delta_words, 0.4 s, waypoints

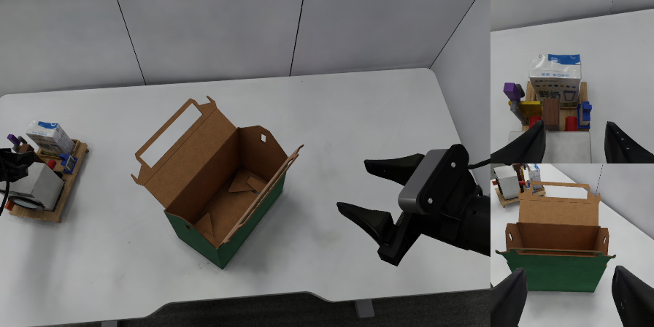R 143 441 188, -68 51 53, 59 -6 81, 60. L -444 660 351, 18 72 67, 98 -7 -19, 42. Camera 845, 0 89 45, 100 0 0

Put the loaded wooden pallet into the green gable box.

R right 0 tipaway 0 close 1 L left 21 down 2 near 6 ccw 2 tipleft 4 open 1
